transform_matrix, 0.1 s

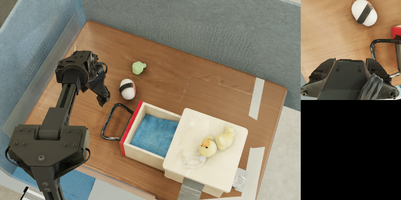R 309 143 84, 0 1 -100, -22 -98 -1, 50. Camera 7 -155 871, 40 20 -90, 45 -89 0
matrix: 0.976 -0.217 0.000 0.309 -0.217 -0.976 0.011 0.143 -0.003 -0.011 -1.000 0.084; gripper: 0.050

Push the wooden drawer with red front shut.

matrix: 0.972 -0.234 -0.005 0.291 -0.234 -0.972 0.005 0.147 -0.006 -0.004 -1.000 0.060; gripper: 0.051
